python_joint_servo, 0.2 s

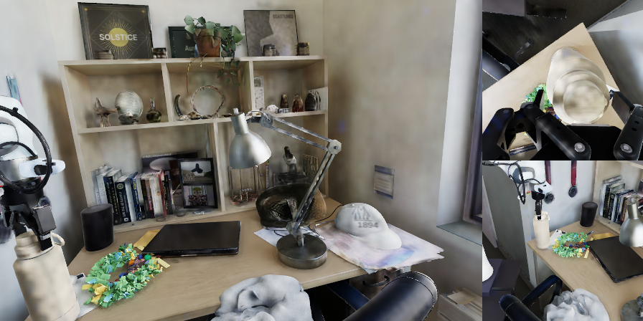R joints 9 -21 35 -148 15 131 27, 306 286 221, 0 2 -100, -5 100 2, 88. Camera 59 -393 489, 89 42 -19, 42 -91 -7
arm.servo_j([0.149, -0.360, 0.603, -2.591, 0.256, 2.289, 0.465])
arm.gripper.move(0.088)

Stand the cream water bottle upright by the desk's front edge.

arm.servo_j([0.136, -0.339, 0.625, -2.579, 0.232, 2.290, 0.500])
arm.gripper.move(0.048)
